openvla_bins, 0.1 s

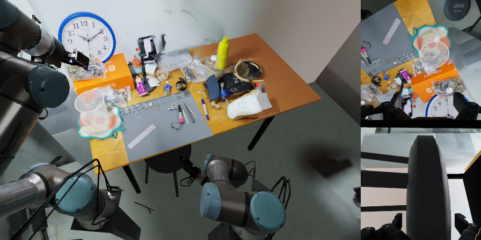R -5 273 1464, -75 -57 34, 4 -55 -83, 88. L -360 -182 715, 3 10 100, -100 -9 3, 88. Camera 927, 2 -56 -83

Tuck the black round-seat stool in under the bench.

140 135 124 128 128 126 254 128 128 128 128 128 128 255
